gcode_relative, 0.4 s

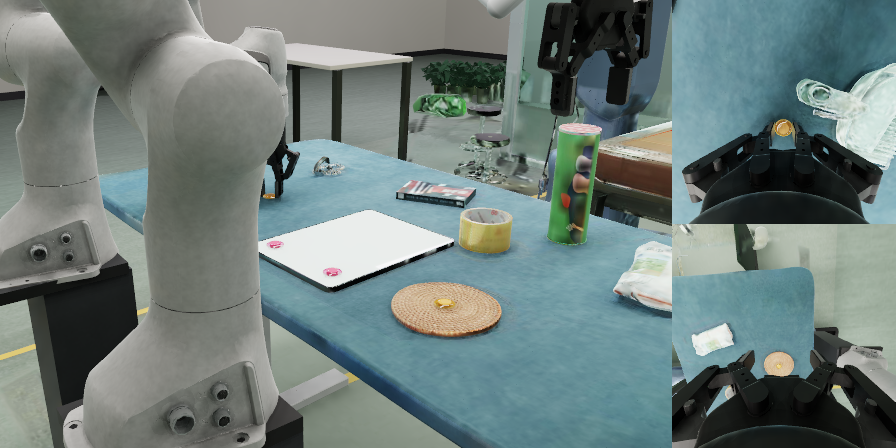R 344 -441 329, 1 -1 -100, -100 2 -1, 85. L 446 356 21, 0 0 -100, -62 78 0, 29. Camera -265 -823 449, 56 75 -35, 80 -60 0

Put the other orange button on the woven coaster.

T2 G91 G1 X-0.1 Y-0.3 Z6.5 A0.0 B0.0 C0.0 S0.0
